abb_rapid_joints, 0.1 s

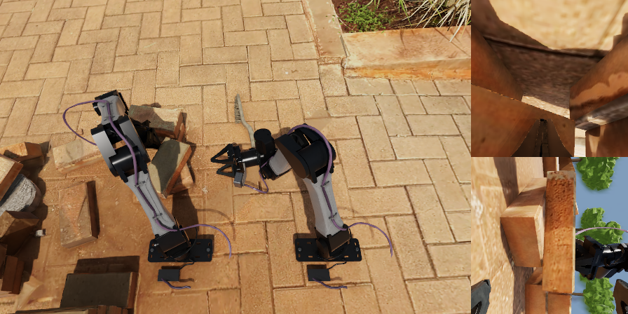R joints 31 128 48 63 -68 -105, 274 118 77, -18 98 -11, 0 11 99, 90. L joints 27 128 102 -81 25 -69, 353 332 77, -5 -50 -86, 98 14 -14, 0. Camera -170 34 966, 47 2 -88, 0 -100 -2
T_ROB_R: MoveAbsJ [31.2,128.1,48.0,63.0,-68.1,-104.8], vmax, fine, tool0;
T_ROB_R: g_MoveTo 89.6;
T_ROB_L: MoveAbsJ [27.1,128.0,101.9,-81.4,25.0,-68.8], vmax, fine, tool0;
T_ROB_L: g_MoveTo 0.0;

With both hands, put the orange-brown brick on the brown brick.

T_ROB_L: MoveAbsJ [23.6,126.2,100.0,-87.6,29.9,-71.3], vmax, fine, tool0;
